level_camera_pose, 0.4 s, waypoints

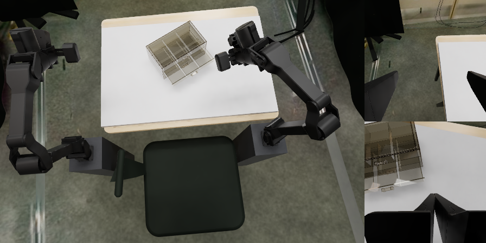R 185 809 482, -26 82 52, 92 4 39, 0. L -454 748 474, -5 66 75, 100 1 6, 86. Camera 1014, -1 97 26, 100 1 0
R546702371474582552592504539000 L386687369495566575600501506086

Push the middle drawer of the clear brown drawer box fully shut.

R528716362474588540585501553000 L387687369495566575600501506086
